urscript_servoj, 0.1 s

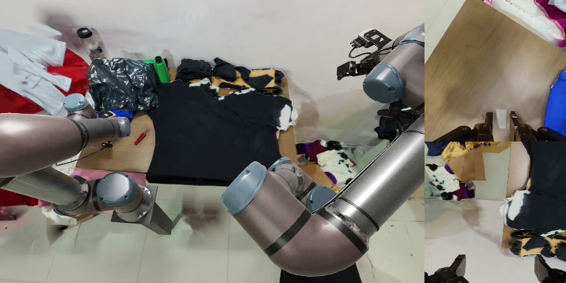R joints 45 -127 110 -94 -70 -42, 371 -405 428, 48 0 -88, -1 100 -1, 87. L joints 101 -94 147 -144 -90 71, 271 541 13, 0 0 -100, 85 52 0, 24. Camera -197 22 961, 48 2 -88, 7 -100 2
servoj([0.7824, -2.2144, 1.9210, -1.6362, -1.2299, -0.7258]) # right
rq_move(0) # right
servoj([1.7679, -1.6345, 2.5741, -2.5115, -1.5646, 1.2327]) # left
rq_move(185) # left

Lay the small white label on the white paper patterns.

servoj([1.7705, -1.6357, 2.5717, -2.5067, -1.5646, 1.2351]) # left
rq_move(231) # left
